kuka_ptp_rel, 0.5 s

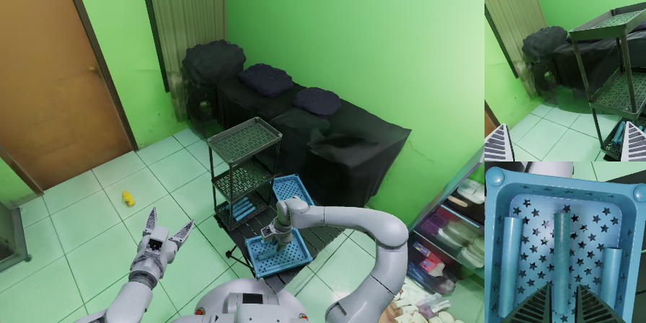R joints 80 -39 -125 -125 45 -43 57, 403 -100 80, 1 1 -100, 90 43 1, 26. L joints 137 50 -168 -142 -167 65 39, 290 291 486, 94 -1 -34, -11 -96 -27, 119. Camera -125 59 1187, 70 2 -72, 5 -100 2

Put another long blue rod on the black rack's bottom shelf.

R: PTP_REL {A1 -3.13, A2 1.07, A3 -0.67, A4 0.21, A5 -0.18, A6 -1.02, A7 -3.07}
R: GRIP(27.7)
